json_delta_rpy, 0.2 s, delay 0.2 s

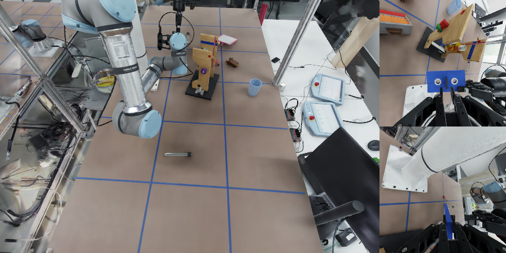R 249 -34 311, -21 80 -56, 4 58 82, 15. L 272 69 341, -3 -59 -81, 19 -80 57, 23. Camera 414 -1141 1008, -3 58 -82, 100 6 0

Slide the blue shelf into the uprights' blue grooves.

{"right": {"position": {"x": -0.4, "y": 0.5, "z": -0.3}, "grip": 0.00}, "left": {"position": {"x": -0.4, "y": -9.1, "z": -10.8}, "rotation": {"roll": -0.3, "pitch": 0.6, "yaw": 0.4}}}
